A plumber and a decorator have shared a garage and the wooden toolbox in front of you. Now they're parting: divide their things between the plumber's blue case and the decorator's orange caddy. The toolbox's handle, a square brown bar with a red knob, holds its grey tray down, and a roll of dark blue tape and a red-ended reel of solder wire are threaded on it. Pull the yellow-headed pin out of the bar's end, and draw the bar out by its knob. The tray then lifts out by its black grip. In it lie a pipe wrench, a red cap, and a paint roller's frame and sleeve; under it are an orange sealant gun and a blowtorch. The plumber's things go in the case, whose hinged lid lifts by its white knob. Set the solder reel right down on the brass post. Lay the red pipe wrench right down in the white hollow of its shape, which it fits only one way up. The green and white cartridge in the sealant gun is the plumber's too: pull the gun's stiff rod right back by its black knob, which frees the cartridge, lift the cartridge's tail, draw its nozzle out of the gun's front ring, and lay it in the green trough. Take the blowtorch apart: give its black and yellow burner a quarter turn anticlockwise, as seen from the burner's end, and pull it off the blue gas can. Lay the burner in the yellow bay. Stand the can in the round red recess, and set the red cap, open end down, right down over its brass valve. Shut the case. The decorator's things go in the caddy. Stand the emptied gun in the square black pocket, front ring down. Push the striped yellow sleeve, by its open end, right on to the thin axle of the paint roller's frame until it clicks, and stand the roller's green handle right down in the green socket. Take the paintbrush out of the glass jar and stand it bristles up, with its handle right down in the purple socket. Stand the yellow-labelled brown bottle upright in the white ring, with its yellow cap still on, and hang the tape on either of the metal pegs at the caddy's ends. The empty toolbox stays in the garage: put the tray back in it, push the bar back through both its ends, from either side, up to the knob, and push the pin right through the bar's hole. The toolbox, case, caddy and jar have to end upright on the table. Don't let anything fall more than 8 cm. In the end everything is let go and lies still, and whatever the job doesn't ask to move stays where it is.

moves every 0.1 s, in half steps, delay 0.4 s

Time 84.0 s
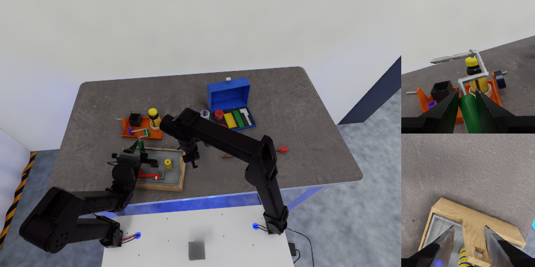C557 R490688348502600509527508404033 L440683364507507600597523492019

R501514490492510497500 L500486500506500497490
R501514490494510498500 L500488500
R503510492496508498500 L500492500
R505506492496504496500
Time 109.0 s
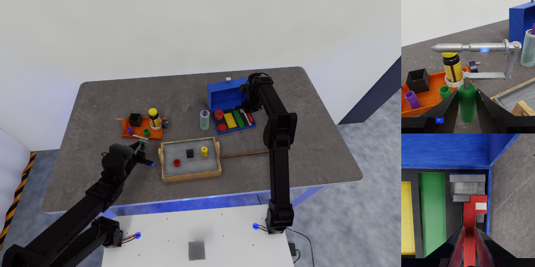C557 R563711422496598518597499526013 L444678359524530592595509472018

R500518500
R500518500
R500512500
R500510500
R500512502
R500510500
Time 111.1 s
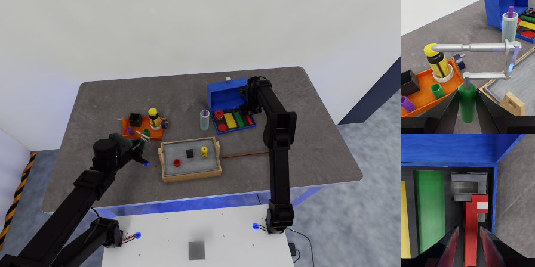C557 R562714421495598518597500526025 L446674357538549579585515450018

R455480460516508501500 L511508485483520513490
R443472463526510502500 L513506485483522513490
R442466469528510502505 L514506481481524512490
R449468464524510502505 L516508481481524512490
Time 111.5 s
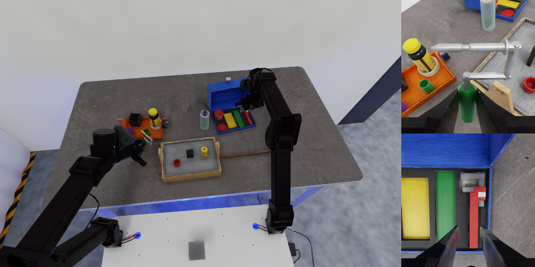C557 R561701419495597522597500525025 L448674355544562565575515435018

R455468460522510502500 L516508481481524512490
R453466458520508502500 L518508479481524512490
R456466454520510502500 L518506479479524512490
R458466454518510501500 L518506479479524510490
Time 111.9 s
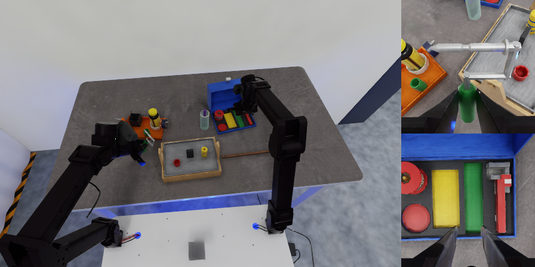C557 R550697409495594534598498522028 L450673354546571553565514425018

R460468453518510501500 L516508479479522510490
R460468453518510499500 L518508479481524510490
R460468451518510499500 L518506479481524512490
R460468449518510501500 L518506479479524512490
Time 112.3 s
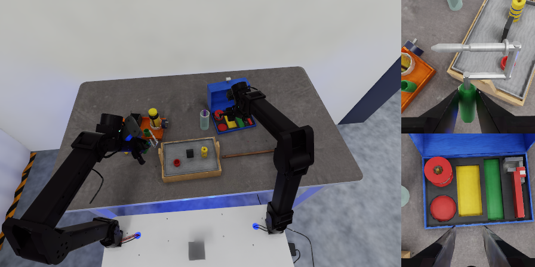C557 R541691400495590544598497518030 L452673353546580540554511416018

R462470447518510501500 L516508479479522512490
R464470447518510501500 L514510479479522514490
R464472447518510501506 L514508479479522514490
R464472447520512502506 L516506477479522514490
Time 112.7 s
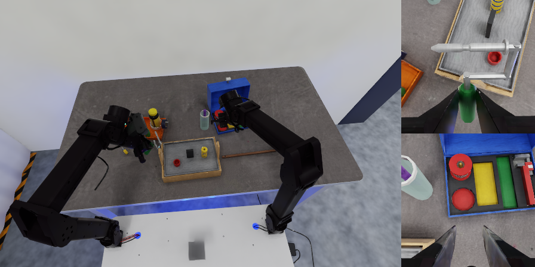C557 R532685389496585553599495515030 L456673351545586525542505409018

R464474447520512502500 L514506477479522512490
R464478445520512502500 L508508481485516509490
R467482443520512502500 L499508484490508505490
R469486441520512502500 L499506486494504503490
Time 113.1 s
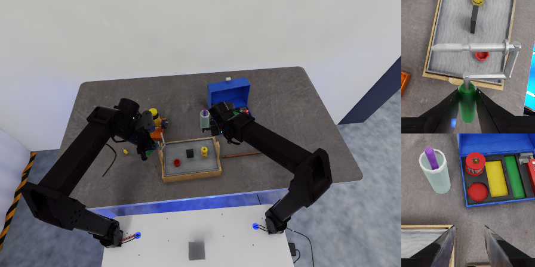C557 R523680378497579561599495511033 L459673350540591511530498404018

R471496441524512502500 L499504488494502501490
R471504441526512502500 L499504490494502501490
R471508443526514502500 L499504490494502501490
R477526458528514504506 L499504492
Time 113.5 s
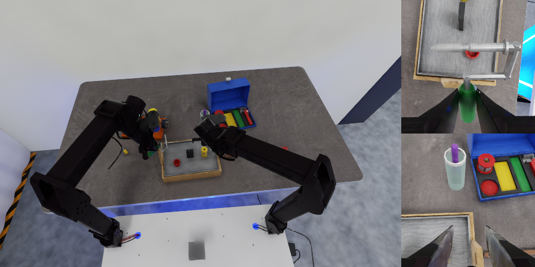C557 R515677366499572570600495507035 L460674348537593503523494403018

R487548467528514504506 L500502494
R490552477526512506500
R493528487520508506500
R500522498518508505500
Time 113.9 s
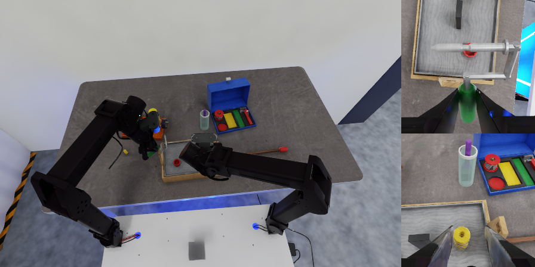C557 R507679355501561579600495503036 L460674348536593501522492403018

R504524504516506503500
R504530502512504501500
R504520502510504503500
R504516502510504501500
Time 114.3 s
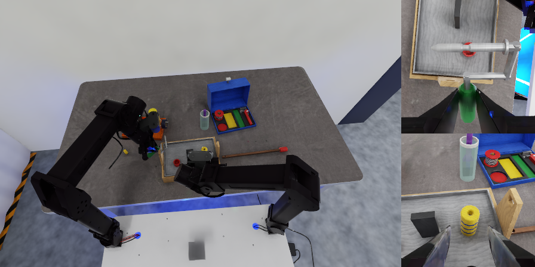C557 R505688350504552585600497498040 L460674347536593500522492403018

R506512502510504501500
R506510502508504501500
R506508502508504501500
R506510502508504501500
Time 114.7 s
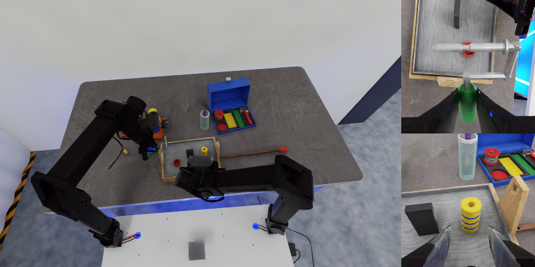C557 R505694350504548588600498496040 L460674347536593500522492403018

R506512500508502499500
R506504500506502500500
R506498500
R506496502
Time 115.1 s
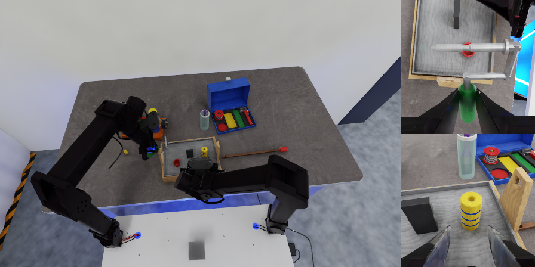C557 R505697350505545589600499495040 L460674347536593500522492403018

R506496500
R506496500
R506496500
R504498500
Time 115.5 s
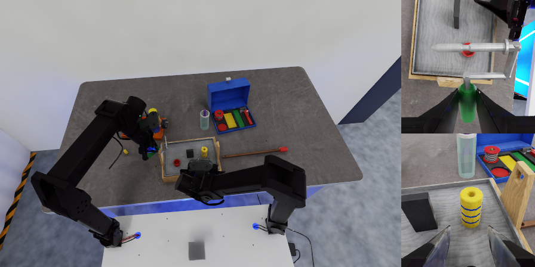C557 R505699350504544590600500495040 L460674347536593500522492403018

hold
hold
hold
R501508516
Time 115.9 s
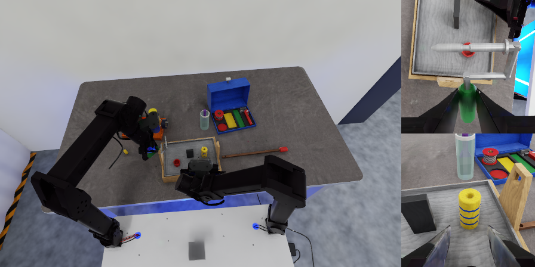C557 R505698350505543590600500494040 L460674347536593500522492403018

R502514528
R499514532
R496514526
R496514522
R497512518
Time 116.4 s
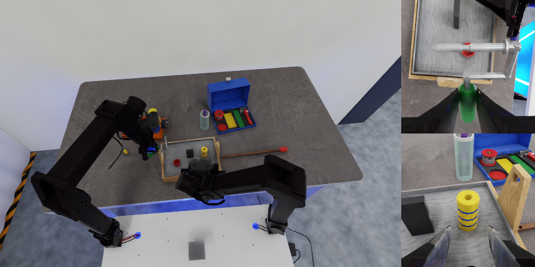C557 R506699352506542590600500493040 L460674347536593500522492403018

R495512516
R495510512
R497512512
R497512514
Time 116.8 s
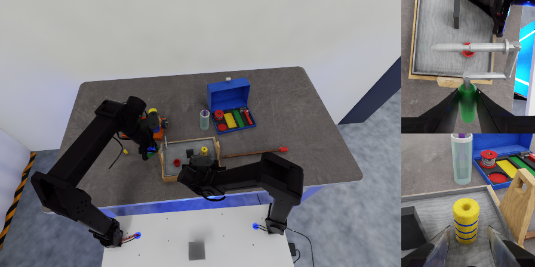C557 R507700357507542591600500493040 L460674347536593500522492403018

R495510514
R495506508500498500460
R496506504500498500460
R496504502498498502474
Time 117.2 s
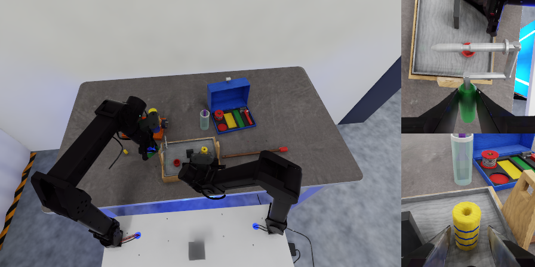C557 R507702359506542591600500493040 L460674347536593500522492403018

R496504502498498502475
R498506500498498500475
R496504500498498500475
R496504500
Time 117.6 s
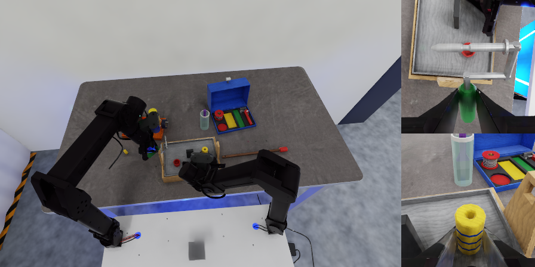C557 R507702360506541591600499493026 L460674347536593500522492403018

R498504500
R498504500
R498504500
R498504500
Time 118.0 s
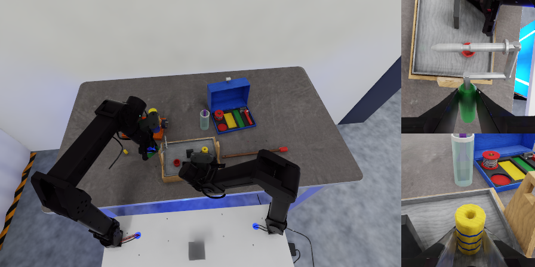C557 R506702360506541591600499494026 L460674347536593500522492403018

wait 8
R500474498
R500442498
R500416500
R504404502508506501490
R508430501508506501490
R506438502514496495490
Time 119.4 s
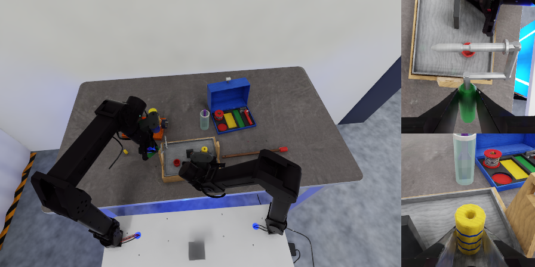C557 R506701360505544590600499495026 L460674347536593500522492403018

R501432506523488488490
R493434509529480484490
R491446511534478483490
R493454513534476483490
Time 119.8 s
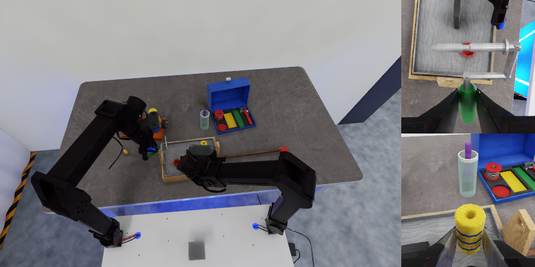C557 R505689360503545589600499497026 L460674347536593500522492403018

R493450515533476485490
R493446515533476487490
R493448513533474487490
R493448515533474487490
